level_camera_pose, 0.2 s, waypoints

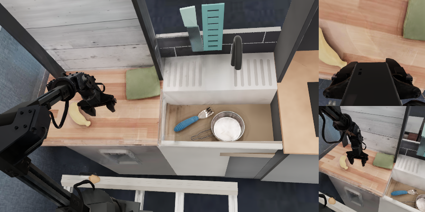R -280 649 300, 0 100 -3, 99 0 13, 46. Camera 802, -16 90 41, 98 18 0
R430662325500600497599500513046

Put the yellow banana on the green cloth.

R421662325501600497595500532047
